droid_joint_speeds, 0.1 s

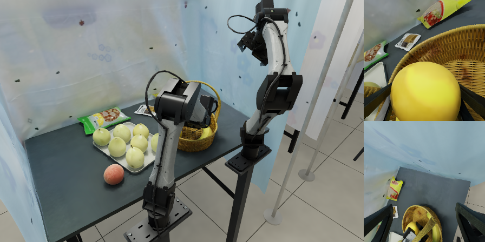R joints -43 59 94 -83 1 41, 154 -373 369, 49 -46 -74, -87 -23 -43, 91. L joints -64 116 63 11 -47 -6, 319 -137 82, 88 -13 -46, -34 -85 -40, 81. Camera -384 459 719, 62 -53 -58, -65 -76 -1

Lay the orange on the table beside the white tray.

[0.00, 0.00, 0.00, 0.00, 0.00, 0.00, 0.07, -0.18, -0.45, -0.49, 0.22, -0.06, -0.10, 0.28]
